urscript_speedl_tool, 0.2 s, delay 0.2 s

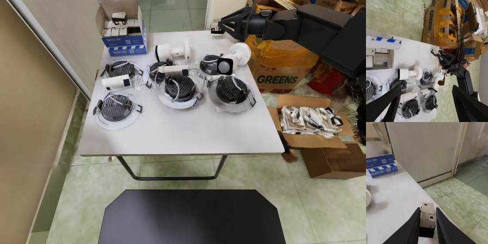R 132 304 557, -85 20 48, 49 1 87, 22. L -128 97 456, 56 71 44, 75 -65 10, 74. Base. Camera 360, 0 87 50, 100 0 0

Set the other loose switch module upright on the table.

speedl(in_tool([-0.002, 0.007, -0.008, -0.02, -0.01, 0.00]), a=5) # right
rq_move(255) # right
speedl(in_tool([0.000, 0.000, 0.000, 0.00, 0.00, 0.00]), a=5) # left
rq_move(66) # left
set_base([0.000, 0.000, 0.00])
